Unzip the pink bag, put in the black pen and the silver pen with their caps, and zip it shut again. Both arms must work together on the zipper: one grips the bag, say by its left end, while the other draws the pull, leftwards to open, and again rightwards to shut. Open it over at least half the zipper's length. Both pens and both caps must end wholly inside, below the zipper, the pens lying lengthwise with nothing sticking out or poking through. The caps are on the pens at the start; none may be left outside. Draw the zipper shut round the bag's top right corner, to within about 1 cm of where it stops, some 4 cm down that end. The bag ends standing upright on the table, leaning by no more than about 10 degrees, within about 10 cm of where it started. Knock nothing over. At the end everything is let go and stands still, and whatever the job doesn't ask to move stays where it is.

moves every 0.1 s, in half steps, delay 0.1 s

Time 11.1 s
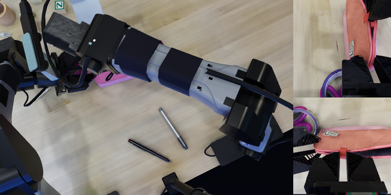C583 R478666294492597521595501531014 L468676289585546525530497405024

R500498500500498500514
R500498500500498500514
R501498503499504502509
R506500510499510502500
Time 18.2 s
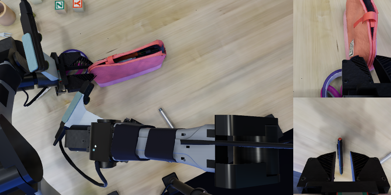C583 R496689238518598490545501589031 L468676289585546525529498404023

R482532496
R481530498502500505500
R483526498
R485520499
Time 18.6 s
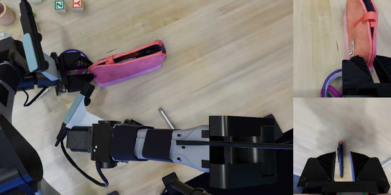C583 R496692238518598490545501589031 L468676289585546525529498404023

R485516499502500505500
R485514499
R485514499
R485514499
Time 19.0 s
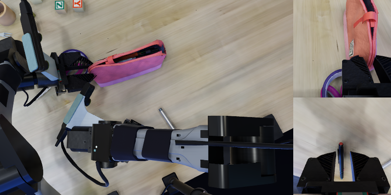C583 R496692238517598490545501589031 L468676289585546525529498404023

R487512498
R490510497
R490510497
R490510497500502504469
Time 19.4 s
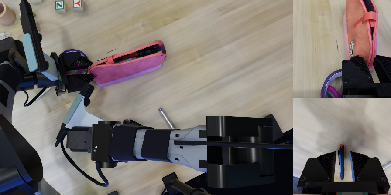C583 R496693238517598490545502589031 L468676289585546525529498404023

R490510497500502504469
R493508501501502503488
R493508501501502503488
R493508501501500503488
R496492503
R502476505
R515456519503508504490
R531434533505514504490
R535428533505514504490
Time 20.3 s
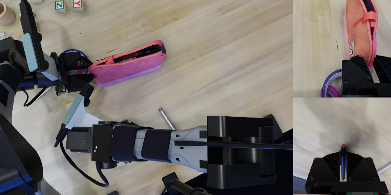C583 R495693237516598489545502589012 L468676289585546525529498404023

R542422547509528504490
R547428554512538503490
R555436562515548501490
R556438567517554502490
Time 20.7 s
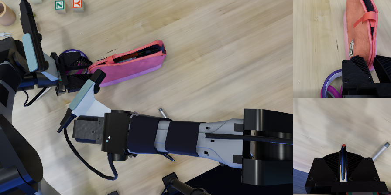C583 R499683242510599489556503583012 L468676289585546525529498404023

R551440569519556502490
R551442569519556502490
R548444570519556502490
R550444571519556502490
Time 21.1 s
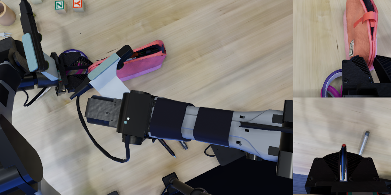C583 R503678250506600492574501567012 L468676289585546525529498404023

R550446571519556502490
R553448570519556502490
R553448570519556502490
R551448569519556502490
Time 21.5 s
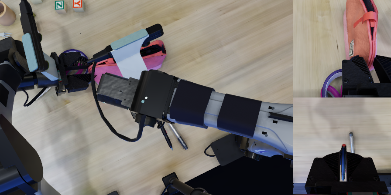C583 R507671261502600498591499541012 L468676289585546525529498404023

R550448571519556502490 L502500496
R546448571521556503490 L502500492500496500490
R543444572522556504490 L506500483500488500490
R538438574523556507490 L509500471500482500490
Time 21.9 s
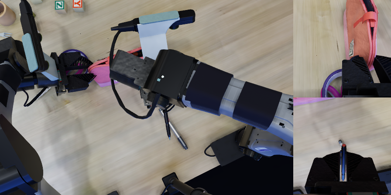C583 R513668270502600503599498515012 L468676289585546526530498405023

R537434576525556508490 L512500466497478501490
R536434577525558508490 L509500473502474501490
R539436576525558508490 L508500479504472502490
R539436576523558507490 L509500482504472502490
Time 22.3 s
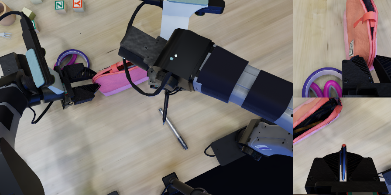C583 R516664280501600509599500487012 L471675282582546533539496408023

R540438575523556507490 L508500488504472502490
R540440575524556505490 L505500494505474503490
R540446573522556504490 L502500501506478505490
R540450573523556502490 L498500508508482506490
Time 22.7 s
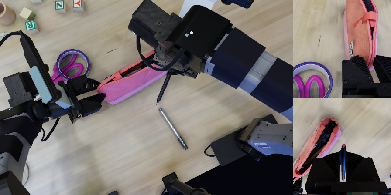C583 R519659291500599516592506461012 L474675276579545542550493414023

R540456575521558501490 L494502513507488508490
R540460573520556501490 L491504514507492508490
R533466556516542499490 L492504512507494508490
R532468549516536499490 L491504509505496507490
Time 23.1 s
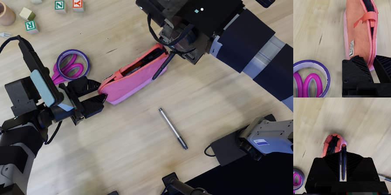C583 R522656301502597522578512439012 L475675276576545546555493417023

R529468545514532498490 L493504505505496507490
R530470548514532498490 L493504505505498507490
R529470545514530498490 L496504505506498505490
R526472533512522497490 L496502505505498504490
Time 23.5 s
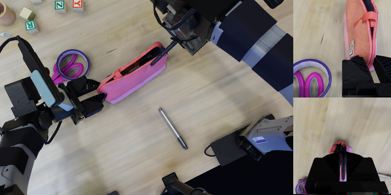C583 R524654306504597524569515429012 L474675276575546547556494417023

R524474529511516496490
R523476531511514496490
R524478534511514496490
R526478535511514496490
